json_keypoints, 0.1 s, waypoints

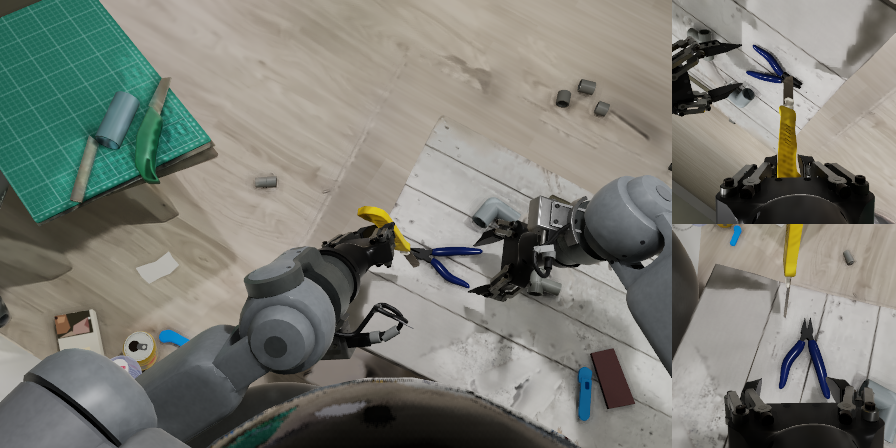R 458 21 57, -14 40 -90, 93 38 2, 73. L 398 157 171, 73 0 -69, -44 77 -46, 22. Camera 82 35 1029, 31 19 -93, 53 -85 0
{"right": {"points": [474.9, -27.7, 165.2, 414.4, 3.4, 55.9, 500.6, 38.2, 57.7]}, "left": {"points": [310.6, 156.7, 252.9, 388.8, 172.9, 160.8, 407.2, 140.3, 180.4]}}

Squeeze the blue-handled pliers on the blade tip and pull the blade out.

{"right": {"points": [458.5, -68.5, 190.5, 398.7, -34.6, 81.5, 487.0, -1.8, 84.0]}, "left": {"points": [314.9, 164.7, 253.5, 393.3, 160.8, 162.1, 402.6, 146.8, 172.9]}}
